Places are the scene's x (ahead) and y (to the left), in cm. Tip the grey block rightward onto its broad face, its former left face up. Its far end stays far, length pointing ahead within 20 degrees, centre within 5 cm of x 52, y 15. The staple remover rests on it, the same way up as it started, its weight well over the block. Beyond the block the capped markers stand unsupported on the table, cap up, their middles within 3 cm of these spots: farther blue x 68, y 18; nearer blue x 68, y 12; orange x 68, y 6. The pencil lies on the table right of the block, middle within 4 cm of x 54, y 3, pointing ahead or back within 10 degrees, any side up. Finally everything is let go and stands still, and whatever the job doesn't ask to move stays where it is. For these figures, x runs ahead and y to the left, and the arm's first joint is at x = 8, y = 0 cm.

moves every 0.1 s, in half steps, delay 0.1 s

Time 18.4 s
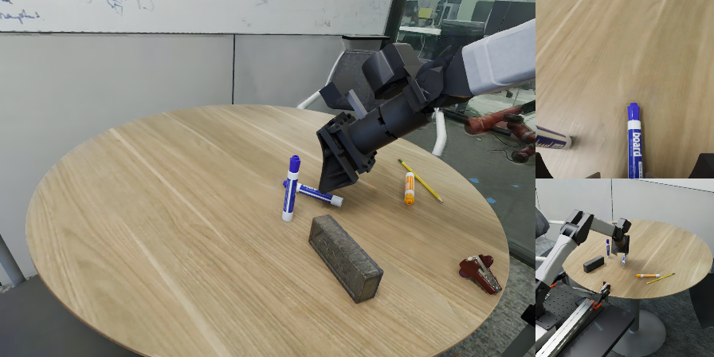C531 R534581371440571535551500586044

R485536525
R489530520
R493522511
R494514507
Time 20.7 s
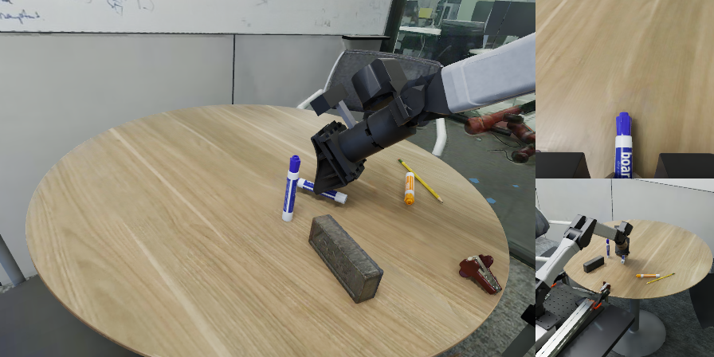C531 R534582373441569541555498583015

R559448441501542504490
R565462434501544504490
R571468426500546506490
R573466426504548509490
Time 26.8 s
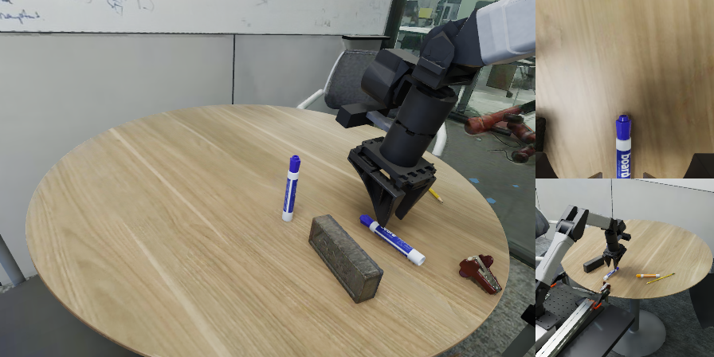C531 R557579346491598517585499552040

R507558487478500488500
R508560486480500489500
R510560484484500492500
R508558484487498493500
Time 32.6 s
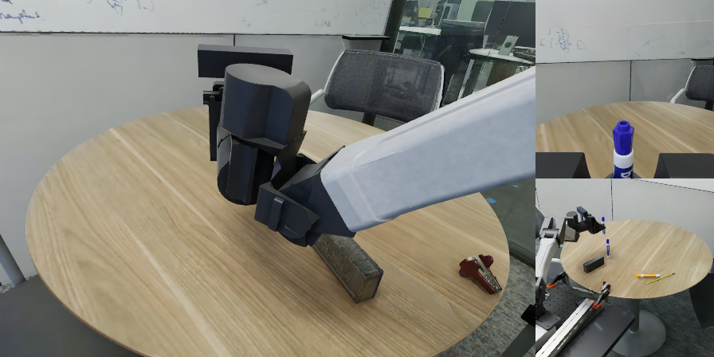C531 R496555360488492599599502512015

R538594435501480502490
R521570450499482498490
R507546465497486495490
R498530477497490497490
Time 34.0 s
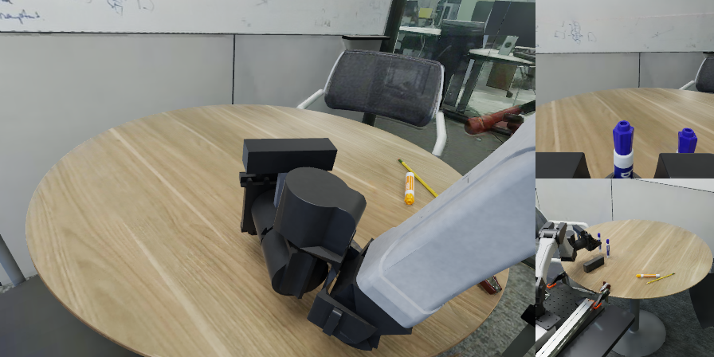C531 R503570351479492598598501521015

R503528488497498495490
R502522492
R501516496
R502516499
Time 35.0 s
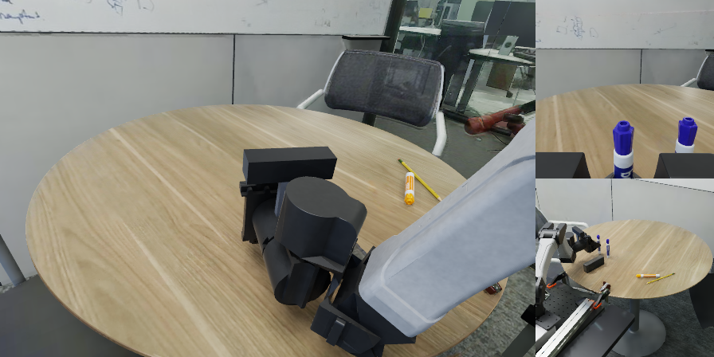C531 R503573350478494597598499522015

hold
hold
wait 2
R500498500500500500531
R500498500500500500531
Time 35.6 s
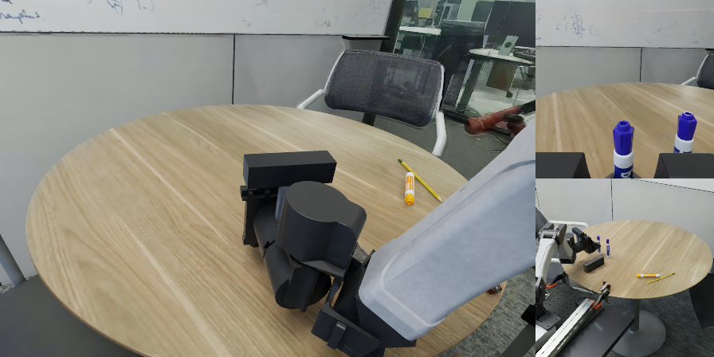C531 R503574350478494597598499522017

R499498502500500500527
R499498502500500500506
hold
hold
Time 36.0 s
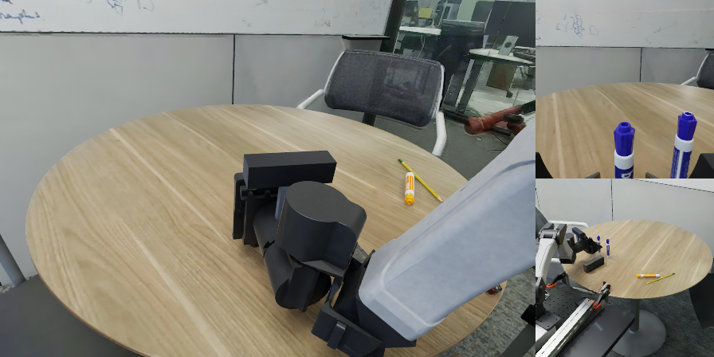C531 R503574350478494597598499522044

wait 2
R498490499
R498482501501500502500
R497472487501502504500
R498460475500502506500
R521458437490504506500
R536442410483508508500
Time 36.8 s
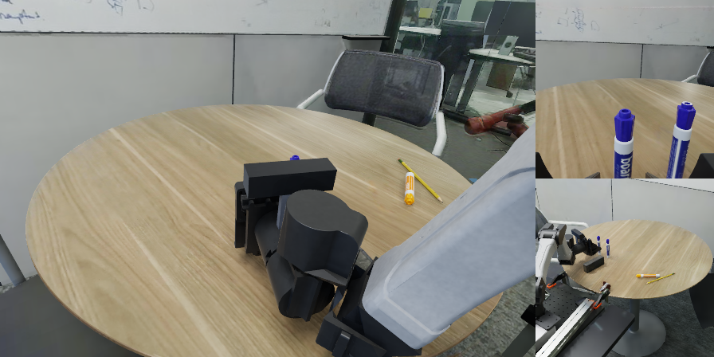C531 R505578345477499597597495523044

R563422426477518510500
R584412456473526516500
R611418509472534520500
R629428553473542526500
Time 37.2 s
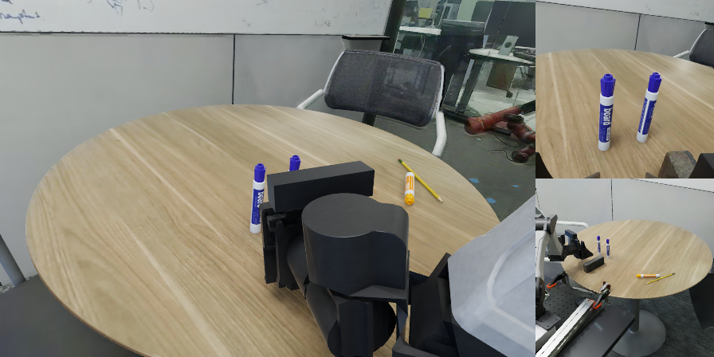C531 R519576331484521597598489519044

R638440580472544528500
R639448584473542530500
R628452573473536530500
R620456563472532528500
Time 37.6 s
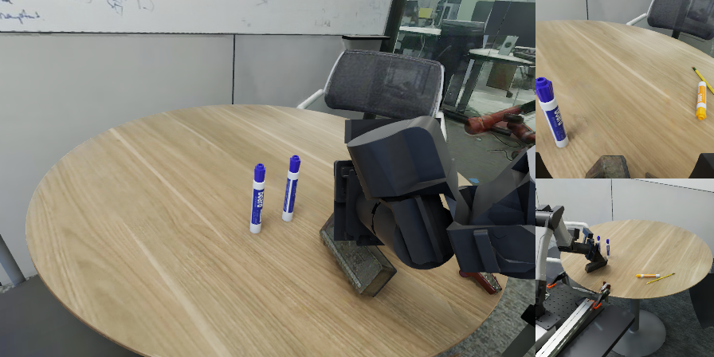C531 R546574343509540591599491494044

R619458558470530527500
R619458560470530527500
R610450562474530528500
R600440568480530530500
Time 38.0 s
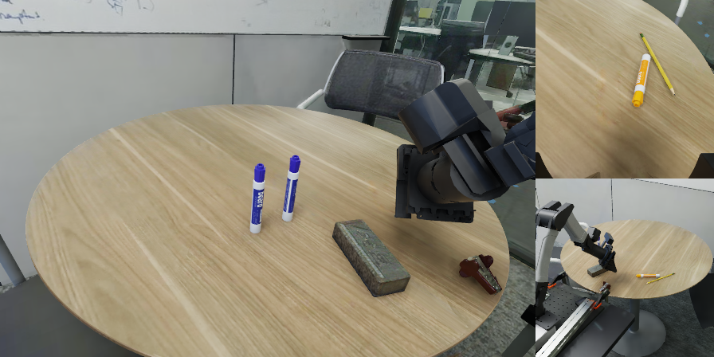C531 R573577348526563574596489476044

R580434565486526529500
R567436561490522529500
R535444555498514524500
R510452550503508519500
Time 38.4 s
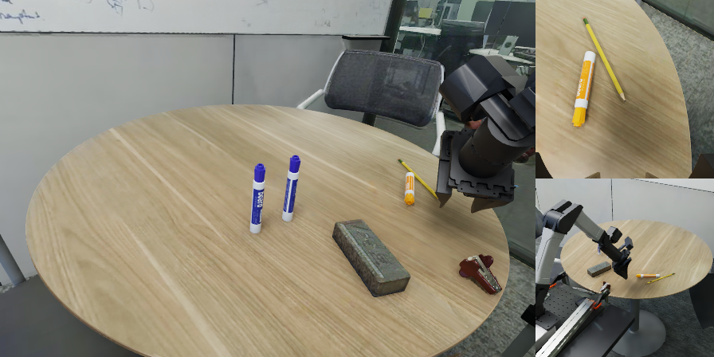C531 R589575354531575559592492462044

R492464547507504514500
R482478543506502510500
R485492533504502507500
R490502524
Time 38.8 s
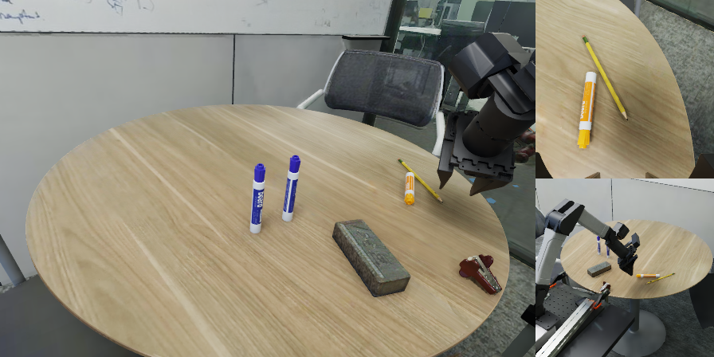C531 R588572359527575560592498461044

R493498517
R495490517
R496484515
R496484515
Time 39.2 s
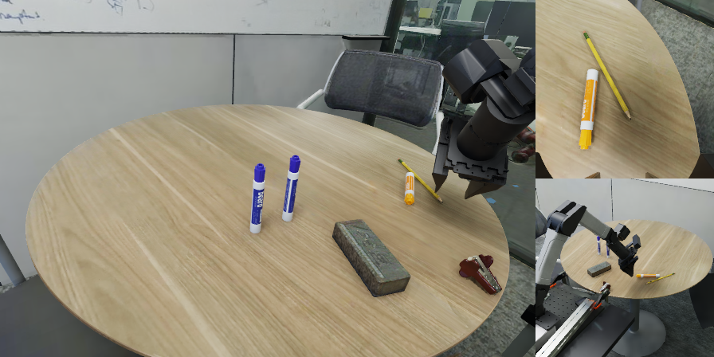C531 R587573359527576559592498461044

R498484516
R498484516
R498488514
R500494506
hold
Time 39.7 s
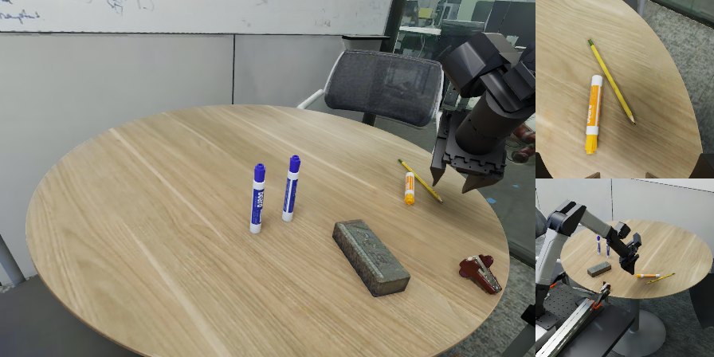C531 R587572361526575561592499461044

hold
hold
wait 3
R498504508
R495508517
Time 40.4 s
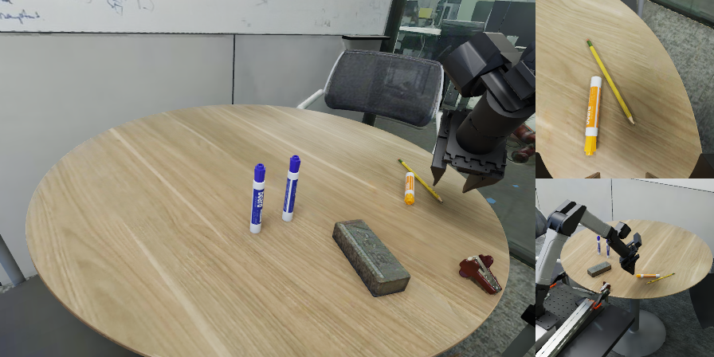C531 R587572362527575561592499460044

R488522536
R485534548
R482546553
R482552551
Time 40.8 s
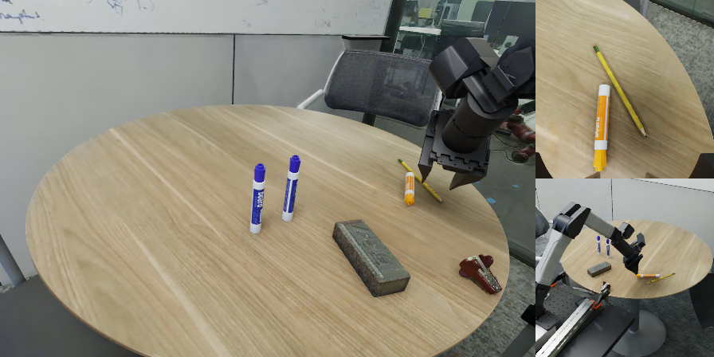C531 R584576369527575561592500460044

R484552545
R486548538
R490542529
R492536521
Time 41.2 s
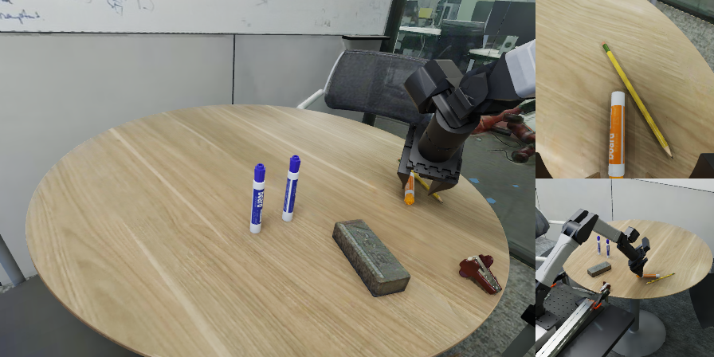C531 R581584377527575561592500460044

R496526514
R498518508
R499510504
R499506502
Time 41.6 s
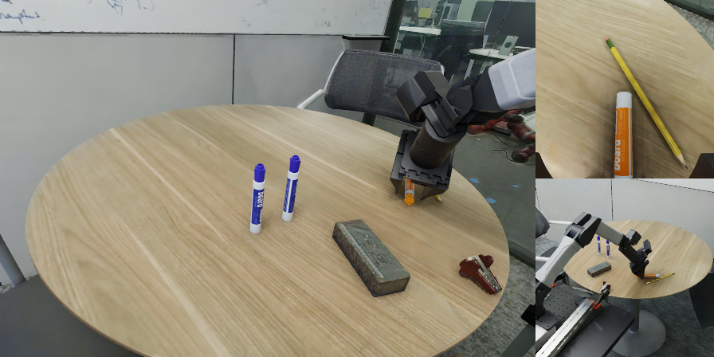C531 R581587378527575561592500460044

R499504502
R499504502
R499504502
R500506500
R502504501
hold
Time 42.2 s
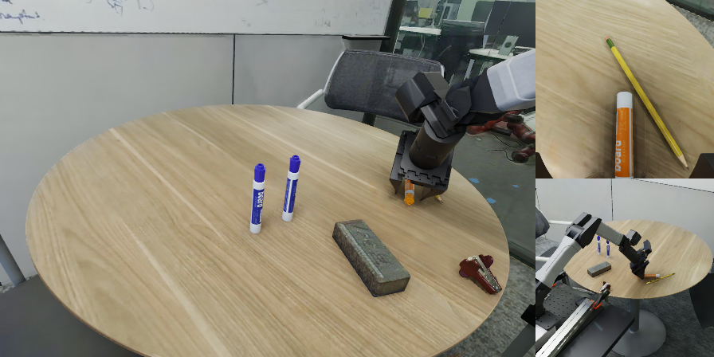C531 R581588378527575560592500460044

hold
hold
R500500500500500500460
R500500500500500500460
R500500500500500500471
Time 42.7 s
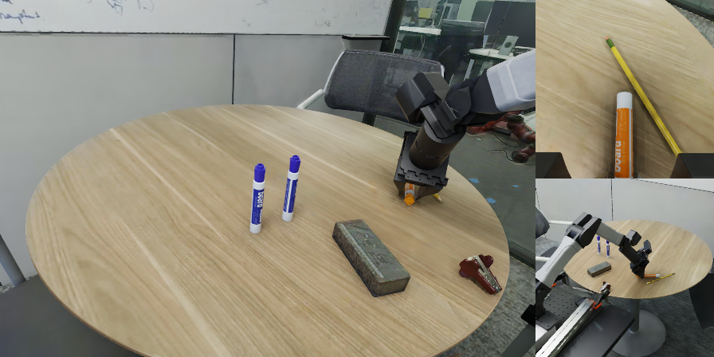C531 R581588378527575561592500460015

R500500500500500500486
R500500500500500500486
R500500500500500500486
R499488504502500501490
R496474507504500501490
R492438516511502505490
R485402527518502511490
R470382521514506526490
R452362518509512544490
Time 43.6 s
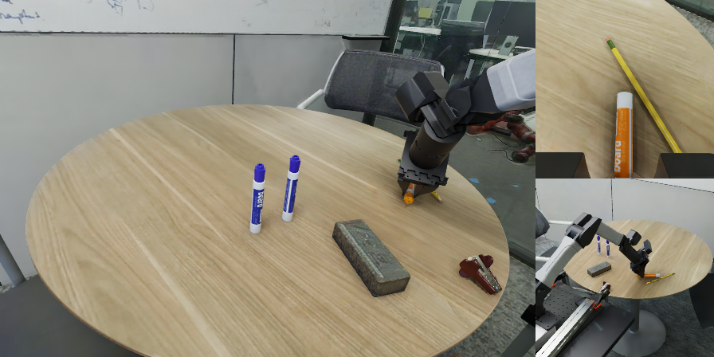C531 R580587378526576559592500460015

R432362513505520561490
R420374506500528572490
R414394490488532576490
R412412479480532575490
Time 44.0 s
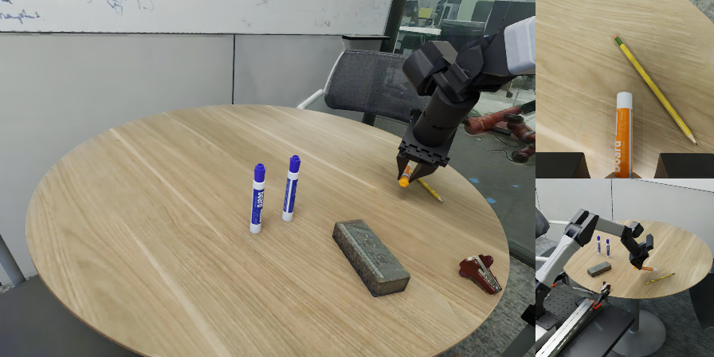C531 R572577375511586550584519449015

R406416481478532577490
R404422481476532576490
R403434476470532575490
R402448470463530571490
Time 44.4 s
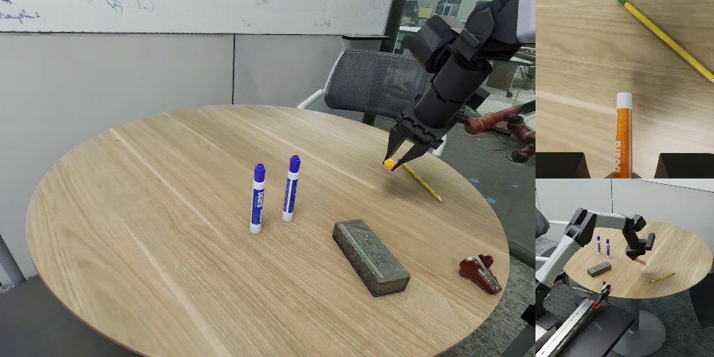C531 R559567372488592538565537434015

R405462469457530569490
R409472468453530568490
R414480467448528565490
R416478472446528564490
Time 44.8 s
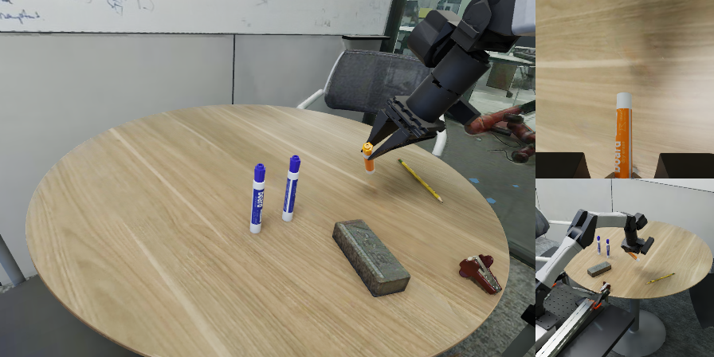C531 R546563368462590523543538418015

R419474479446526564490
R423472478444524564490
R433480478441522559490
R442488478438520554490
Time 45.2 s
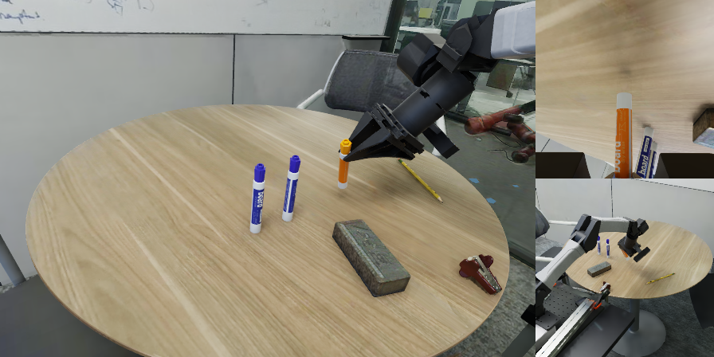C531 R535561365439579507522525406015

R460502479448514540490
R475510479458510526490
R486510484472506513490
R493508488480506507490
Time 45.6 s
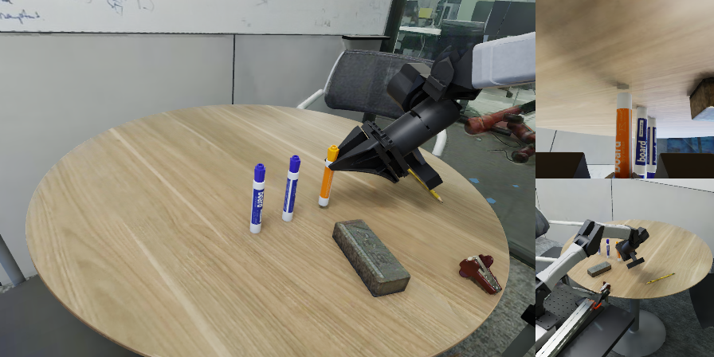C531 R530565362428569494514506401015

R496506491487504503490
R498508491487504501490
R499510489489502501490
R499512489490502499490
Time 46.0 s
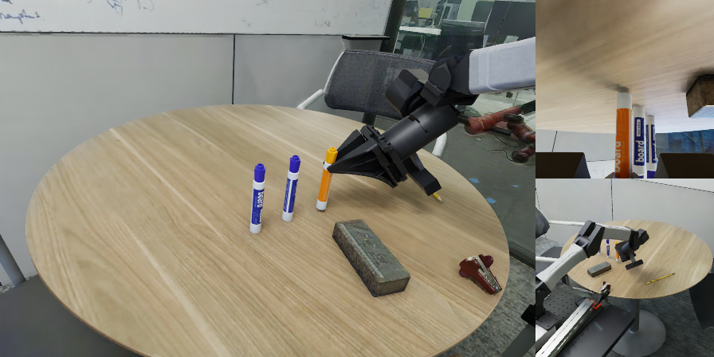C531 R530565362426567493513504401015

R501512490490502499490
R500512492490502499490
R500510492492502500490
R500508492492502498490
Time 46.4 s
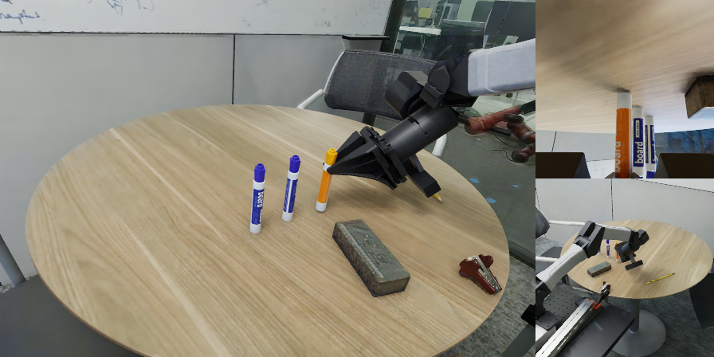C531 R530566362426567492513503401015

R500504494492502498490
R500504494494502498490
R499502496
R499502496
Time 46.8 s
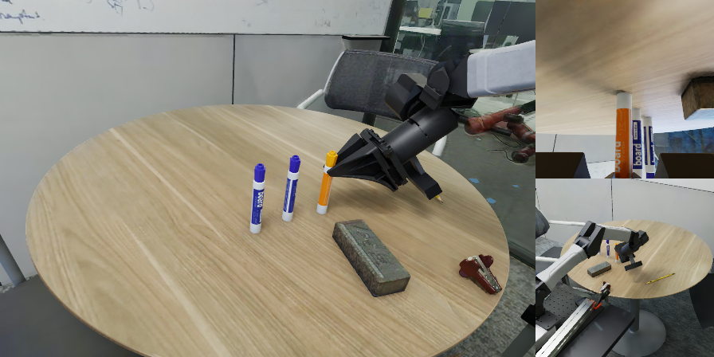C531 R530566361427567491512500401015

R499502496
hold
hold
hold
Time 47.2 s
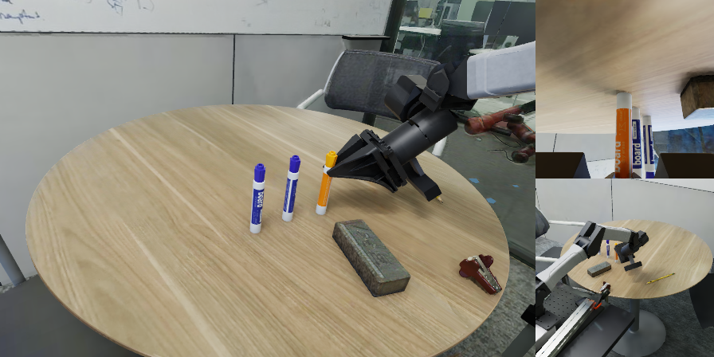C531 R530566361426566490512499401015

hold
hold
hold
R504502501501500496540
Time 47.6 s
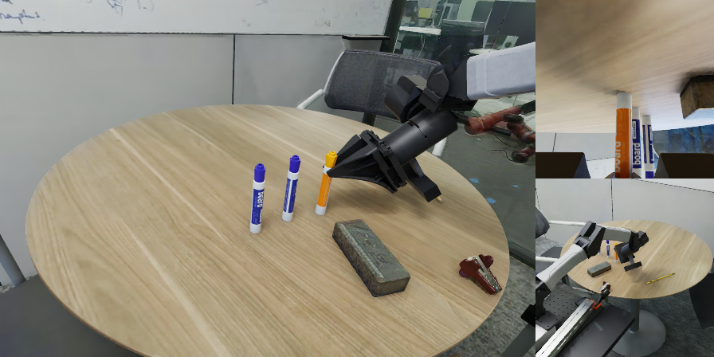C531 R530566361426566490512499401015

R501502502501500496540
R501500502501500498537
R497492503501500502515
R495488503
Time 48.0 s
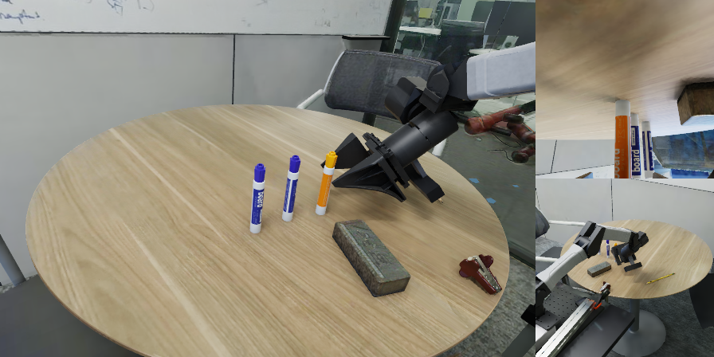C531 R531568361428569490511498401057

R495488503
R495488503
R495488503
R495488503
R497476505505498505500
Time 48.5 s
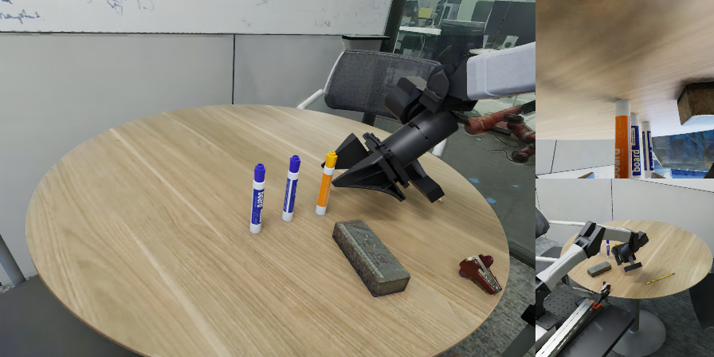C531 R531567361428569490512498401056

R498466508507498506500
R511440505512496503500
R524412504518494503500
R536398491537480493500
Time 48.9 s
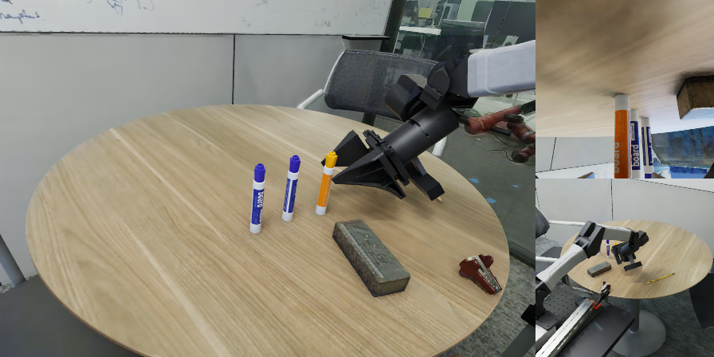C531 R531566360428568488513497401056

R542386482555468488500
R538408467568456479500
R529446452567450472500
R528490441561446464500
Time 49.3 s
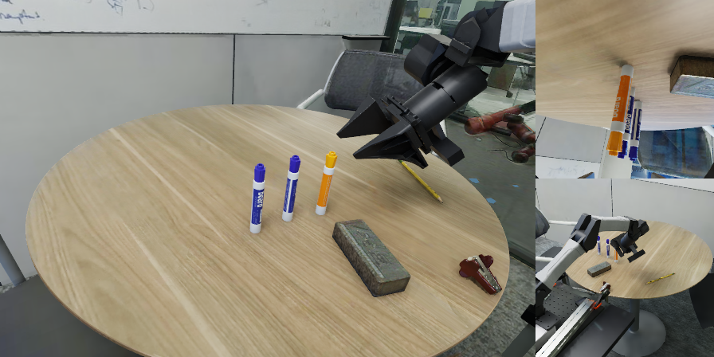C531 R536550357433574496529522407056

R526516434556442459500
R523526429555438457506
R524522432555436457506
R530516440554436458508
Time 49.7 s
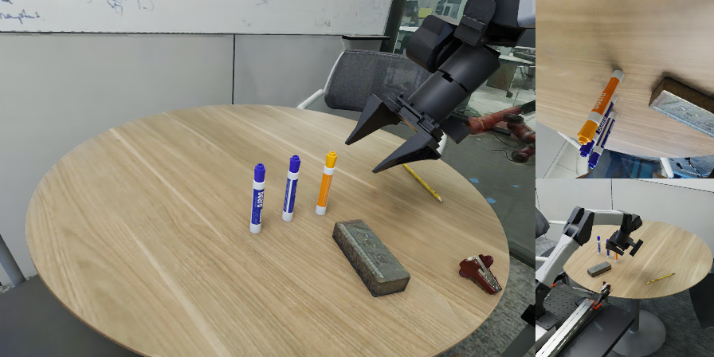C531 R539555345449586497559533426062

R533514447556436459500
R535514453554438458508
R535516453552436458505
R536516458550436457507
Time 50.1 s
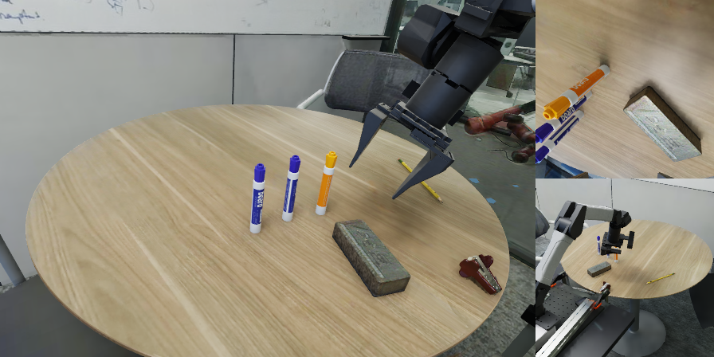C531 R542559337464593505584535458071

R537516460551436456500
R538514467549438457500
R537512468545440456500
R538508475540444459500
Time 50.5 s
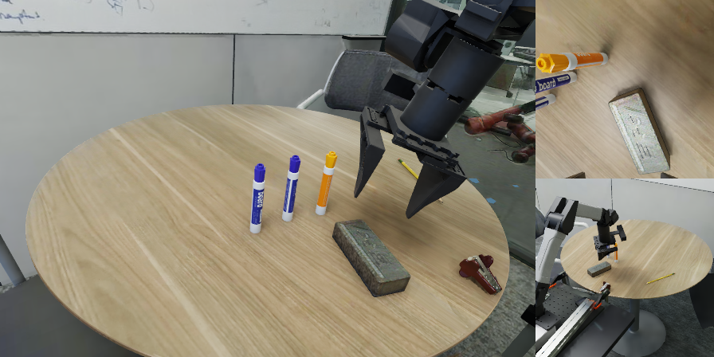C531 R544564330478596516597524494074

R536506481537450462500
R534504488533458467500
R531502492528464470500
R523504498523474477500
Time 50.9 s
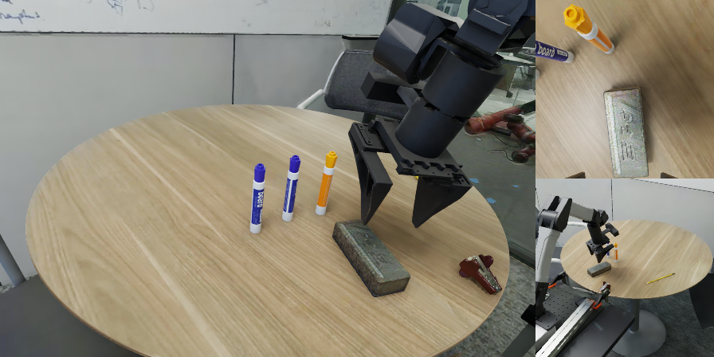C531 R547568327488595527598507521074

R517506505517480484500
R513504507511488488500
R511506505506492491500
R510506501504494493500
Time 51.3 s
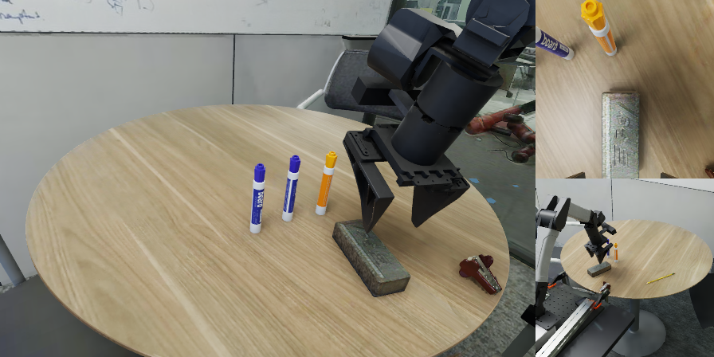C531 R548568328489595531597502526074

R508506500503496495500
R508506500503496495500
R509506498503498495500
R509506498503498495500
